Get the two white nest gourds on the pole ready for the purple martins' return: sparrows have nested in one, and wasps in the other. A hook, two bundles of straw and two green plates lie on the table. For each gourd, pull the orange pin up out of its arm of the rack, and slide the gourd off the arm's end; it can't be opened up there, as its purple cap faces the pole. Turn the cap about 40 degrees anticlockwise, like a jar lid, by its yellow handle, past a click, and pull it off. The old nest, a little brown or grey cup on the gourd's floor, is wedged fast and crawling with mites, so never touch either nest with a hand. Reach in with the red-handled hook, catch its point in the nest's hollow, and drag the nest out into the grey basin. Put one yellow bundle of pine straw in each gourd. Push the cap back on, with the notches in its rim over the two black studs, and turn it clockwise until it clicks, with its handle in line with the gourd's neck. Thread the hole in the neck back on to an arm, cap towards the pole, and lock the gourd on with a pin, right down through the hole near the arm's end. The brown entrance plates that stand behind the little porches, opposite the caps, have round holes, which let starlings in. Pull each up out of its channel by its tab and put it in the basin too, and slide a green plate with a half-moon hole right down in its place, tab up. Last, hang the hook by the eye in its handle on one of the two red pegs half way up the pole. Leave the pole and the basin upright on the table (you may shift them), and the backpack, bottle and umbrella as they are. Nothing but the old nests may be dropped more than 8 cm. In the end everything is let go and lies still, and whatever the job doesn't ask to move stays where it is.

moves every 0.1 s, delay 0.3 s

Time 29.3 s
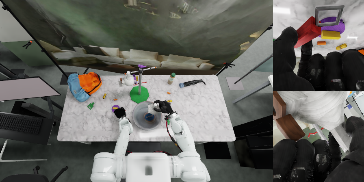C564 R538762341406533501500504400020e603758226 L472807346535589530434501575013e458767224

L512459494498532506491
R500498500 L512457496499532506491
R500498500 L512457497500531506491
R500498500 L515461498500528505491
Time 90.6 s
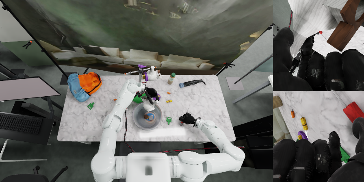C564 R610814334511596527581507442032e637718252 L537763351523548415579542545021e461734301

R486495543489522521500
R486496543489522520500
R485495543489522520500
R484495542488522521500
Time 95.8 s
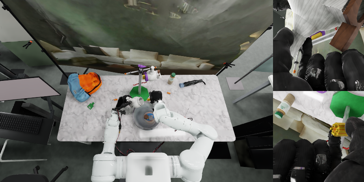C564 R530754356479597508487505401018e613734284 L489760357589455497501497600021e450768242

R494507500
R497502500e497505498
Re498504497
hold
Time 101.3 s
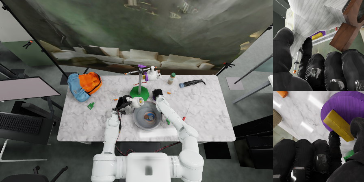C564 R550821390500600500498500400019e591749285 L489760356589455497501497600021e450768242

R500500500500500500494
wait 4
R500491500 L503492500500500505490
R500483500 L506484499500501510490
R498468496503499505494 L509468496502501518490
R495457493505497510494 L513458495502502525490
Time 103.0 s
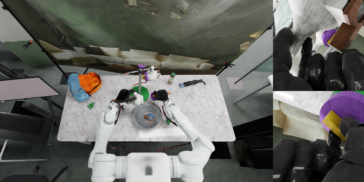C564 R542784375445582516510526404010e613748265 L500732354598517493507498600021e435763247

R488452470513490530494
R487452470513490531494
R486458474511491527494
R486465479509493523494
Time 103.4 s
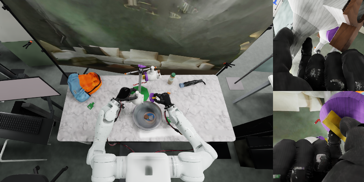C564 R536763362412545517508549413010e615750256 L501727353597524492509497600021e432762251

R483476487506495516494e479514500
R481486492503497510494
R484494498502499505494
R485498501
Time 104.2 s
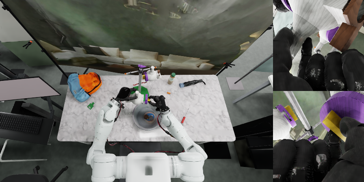C564 R524743350400500508494564423010e603758255 L501727353597524492509497600021e432762252

R497501500
R494501499
R494501499
R494500500
R493500501
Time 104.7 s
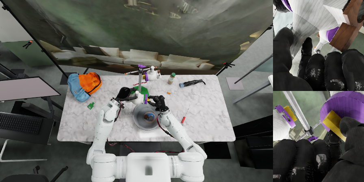C564 R523743350400501508494564423010e603759255 L501727353597524492509497600021e432762252

R494500501
R494500501
R493500501
R493500500
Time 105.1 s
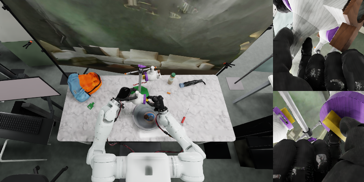C564 R521743350400500508494564423010e601759255 L501727353597524492509497600021e432762252

R493501501
R492501501
R494500501
R497500500
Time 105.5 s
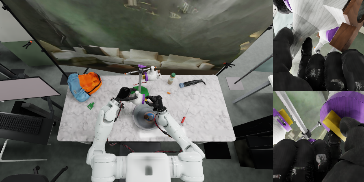C564 R518743350400500508494564423010e600760256 L501727353597524492509497600021e432762252

R498500499
R498500500
R498500500
R498500499
R498500499
hold
R499500500495500501494
R499500500490500502494
R500498500480499502494
R502498501472499503494
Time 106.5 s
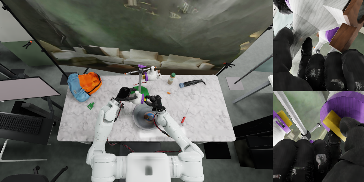C564 R517744351400500508494563422010e599760256 L501727354597524493508497600021e432762252

R503496499470500503494
R503496500469500503494
R503495500473500503494
R502495500478500502494
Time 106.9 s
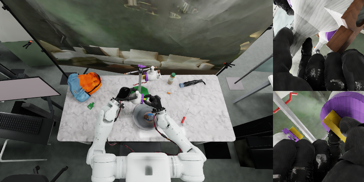C564 R516744352400500507493533406010e602760250 L501727354597524492508498600021e432762252

R502496500485500502494
R502496500491500501494
R502497501496500501494
R502497501
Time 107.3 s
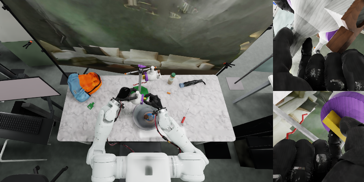C564 R516745352400499507493495400010e604759247 L501727353597524492509498600021e432762252

R502497501
R502498501
R502498501
R502498501
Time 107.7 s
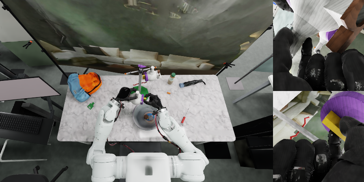C564 R517744352400499507493488401009e604759247 L501727353597524492509497600021e432762252

R502498501
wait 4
R501499500500500500526
R501500500500500500526
R500500500500500500515
R499503499
R508502498
R517501498
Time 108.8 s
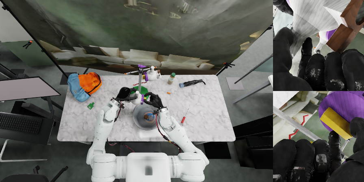C564 R517743352400498507493489401029e605759247 L501727353597524492509498600021e432762252

R526502501500500497500 L494499506501498500490
R529505503500500495500 L488499512501496499490
R534518514499501486500 L475497524500493499490
R537530523498501478500 L465495533500491499490
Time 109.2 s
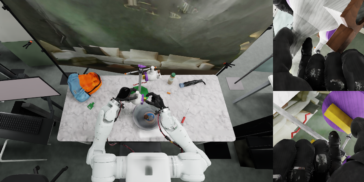C564 R523743352400500507493489401030e609756246 L501727354597524493508497600021e432761252

R541539532498501473500 L455493541501488498490
R540543536498500471500 L451493545501487497490
R539546537497500470500 L454494543501488498490
R539545537497500470500 L459493540501489498490
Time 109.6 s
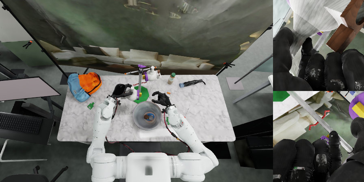C564 R535752358403522507491490401030e616750249 L490727364597523503498497600021e432761255

R539545537497500470500 L469493533501491499490
R538545537497500469500 L477494528501493499490
R538546536497501470500 L491495520500496499490
R536545535497500471500 L503497514500497499490
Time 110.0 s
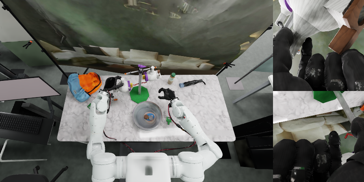C564 R551770373422562505487492401030e620743261 L473725380596520519482497598021e431758262

R536546535497500470500 L512497508
R537546536497500470500 L515498504
R532544532497500473500 L510498502
R530542528497501476500 L504498501
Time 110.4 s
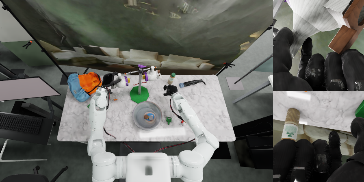C564 R569791390462593504484497401030e614740276 L470724388595519525475497597021e433757266

R522537519497501483500 L501498501
R516532512498501489500 L501498500
R509525505499501494500 L501498500
R503520500
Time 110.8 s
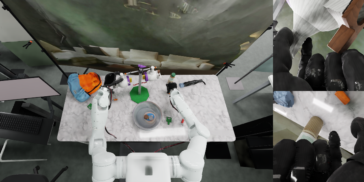C564 R580807402495600501484500401030e603739288 L472724388595519525475497597021e434757267

R501511499
R500505499
R500501500
hold
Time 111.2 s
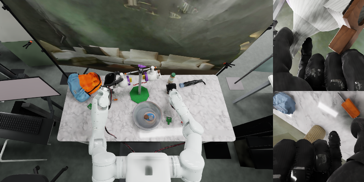C564 R583814403500600501483500402030e597740291 L472724388595519525475497597021e434757267

hold
R499502499
hold
hold
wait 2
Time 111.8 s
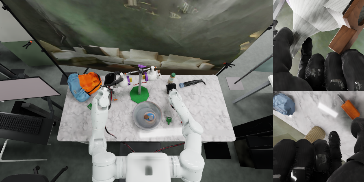C564 R583815403500600500483500402030e596740292 L473724388595519525475497597021e434757268

L504500501
L508499502
L509499502
L507500502
L506500502
L505501501
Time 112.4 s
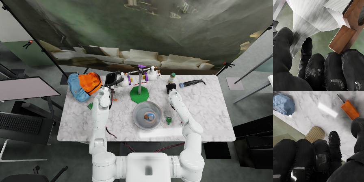C564 R583815403500600500483500402030e596740292 L474724389595519525475497597021e435757268

L503501501
hold
hold
hold
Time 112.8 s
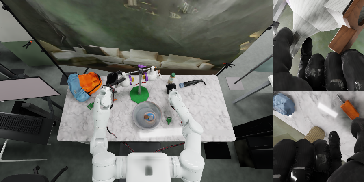C564 R583815403500600500483500402030e596740292 L477724390595519525475497597021e436757269

L503501501
L506501501500501500490
L505501501
L504501501
L506500502
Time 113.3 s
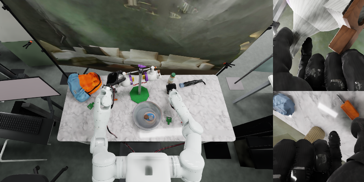C564 R583815403500600500483500402030e596740292 L478724390595518525475497597021e436757269

L506500502
L506500501
L506501502
L505501501
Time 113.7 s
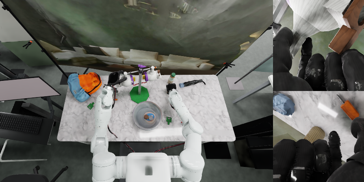C564 R583815403500600500483500402030e596740292 L480724390595519524476497597021e437757270

L505500501
L506500502
L505500502
L505501501
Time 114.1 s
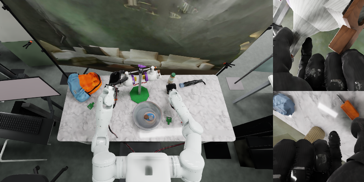C564 R583815403500600500483500402030e596740292 L482724391595519524476497597021e438757271

L506501502
L506501501
L502500501
hold
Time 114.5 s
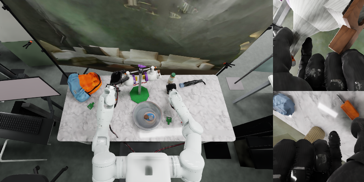C564 R583815403500600500483500402030e596740292 L484724391595518524476496597021e439757271

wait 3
L500501500500500500524
L500501500500500500524
L500501500500500500517
hold
